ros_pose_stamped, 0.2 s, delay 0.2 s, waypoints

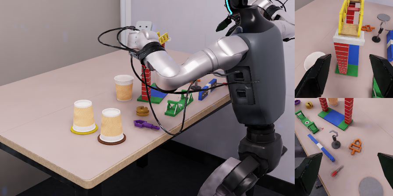R 229 -294 208, 48 65 -59, 80 -60 -1, 82. L 309 93 190, 38 -82 -43, -90 -43 1, 58. Camera -489 1169 564, 55 -75 -37, -80 -60 1
right_pose: {position: {x: 0.2293, y: -0.2936, z: 0.2075}, orientation: {x: -0.798, y: -0.397, z: -0.403, w: 0.207}}
right_gripper: {position: 0.0818}
left_pose: {position: {x: 0.3091, y: 0.0927, z: 0.1905}, orientation: {x: 0.717, y: -0.450, z: 0.448, w: 0.290}}
left_gripper: {position: 0.0577}

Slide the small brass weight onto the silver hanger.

right_pose: {position: {x: 0.2288, y: -0.2937, z: 0.2074}, orientation: {x: -0.801, y: -0.395, z: -0.401, w: 0.205}}
left_pose: {position: {x: 0.2872, y: 0.1388, z: 0.1205}, orientation: {x: 0.713, y: -0.429, z: 0.477, w: 0.283}}
left_gripper: {position: 0.0629}
